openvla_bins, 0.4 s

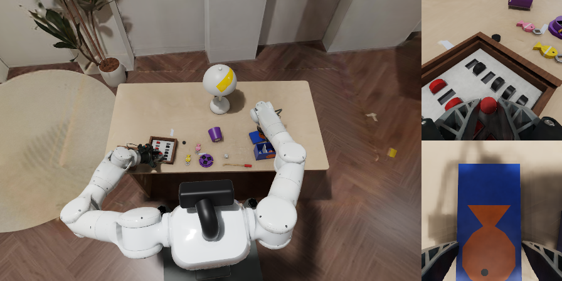R 304 -34 1419, 25 38 89, 31 84 -44, 76. L -272 73 1356, 57 -5 82, 60 70 -37, 18. Camera 1251, 0 -47 -88

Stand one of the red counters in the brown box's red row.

127 124 119 128 127 127 253 129 124 122 130 127 132 13
